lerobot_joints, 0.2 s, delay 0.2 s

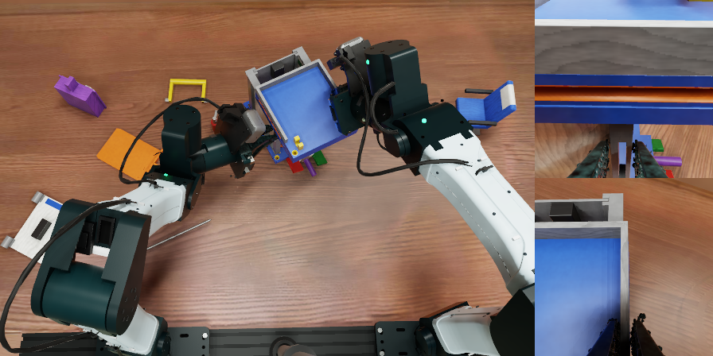R joints 21 88 70 -27 -4 -4, 404 -89 215, 63 30 -71, 43 -90 0, 5. L joints -13 100 39 37 49 18, 364 29 145, 41 -87 -27, -91 -42 0, 12. Camera 18 46 899, 33 -1 -95, -3 -100 0
{"right_j1.pos": 21.0, "right_j2.pos": 87.7, "right_j3.pos": 70.4, "right_j4.pos": -27.3, "right_j5.pos": -4.0, "right_j6.pos": -3.6, "right_grip.pos": 6, "left_j1.pos": -13.5, "left_j2.pos": 100.2, "left_j3.pos": 39.1, "left_j4.pos": 36.9, "left_j5.pos": 48.7, "left_j6.pos": 18.2, "left_grip.pos": 13}

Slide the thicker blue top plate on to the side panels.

{"right_j1.pos": 21.3, "right_j2.pos": 91.0, "right_j3.pos": 73.9, "right_j4.pos": -27.5, "right_j5.pos": -3.7, "right_j6.pos": -3.5, "right_grip.pos": 1, "left_j1.pos": -13.5, "left_j2.pos": 100.2, "left_j3.pos": 39.1, "left_j4.pos": 36.9, "left_j5.pos": 48.7, "left_j6.pos": 18.2, "left_grip.pos": 1}
